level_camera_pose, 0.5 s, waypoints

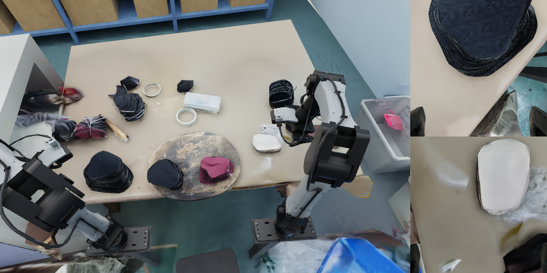R 292 712 476, -21 98 0, -1 0 100, 97. L -474 710 320, 29 92 28, 69 0 -73, 84. Camera 861, -1 84 54, 100 2 0
R573678369479598500499500600097 L382677330529592528569500427084

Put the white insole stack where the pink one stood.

done
